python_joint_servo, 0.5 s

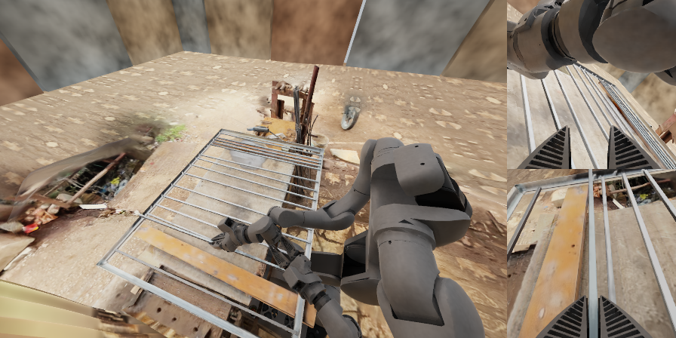R joints -68 17 -38 -102 30 -52 -55, 536 152 77, 72 15 -68, 7 -99 -14, 11. L joints 129 83 31 -140 -55 -49 12, 267 68 177, 79 -59 -19, -36 -69 63, 43. Camera 213 403 901, 30 -66 -69, -91 -41 0
right.servo_j([-1.191, 0.305, -0.658, -1.784, 0.532, -0.904, -0.967])
right.gripper.move(0.011)
left.servo_j([2.246, 1.450, 0.546, -2.436, -0.964, -0.847, 0.213])
left.gripper.move(0.043)

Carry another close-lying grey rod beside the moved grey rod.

right.servo_j([-1.103, 0.444, -0.759, -1.457, 0.507, -0.643, -0.966])
right.gripper.move(0.000)
left.servo_j([2.525, 1.540, 0.373, -2.273, -1.151, -1.109, -0.010])
left.gripper.move(0.044)
